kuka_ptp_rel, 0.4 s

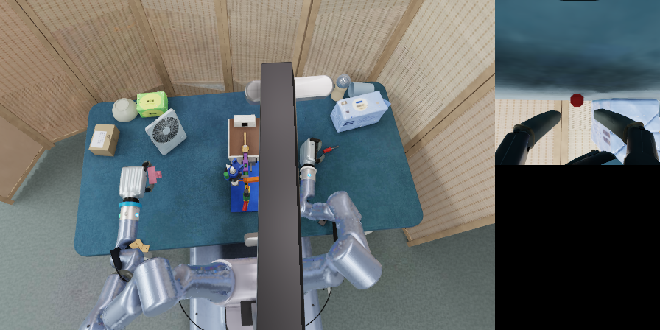R joints 49 -120 11 -43 146 -71 82, 493 -326 24, 24 -83 -50, 96 28 -1, 33, tips 3 71 132, 5 127 139, -7 87 84, -25 86 81, -44 91 80. L joints 24 -97 -64 -104 -55 -25 189, 377 347 186, 46 -27 -85, 88 1 47, 60, tips -1 55 138, 0 134 146, 11 83 87, 29 84 82, 48 90 80. Camera -38 22 1253, 37 -2 -93, -8 -100 -1

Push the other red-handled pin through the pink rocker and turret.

R: GRIP(30.7)
L: PTP_REL {A1 -11.08, A2 3.08, A3 0.75, A4 6.97, A5 7.08, A6 -10.84, A7 -1.64}
L: GRIP(13.5)
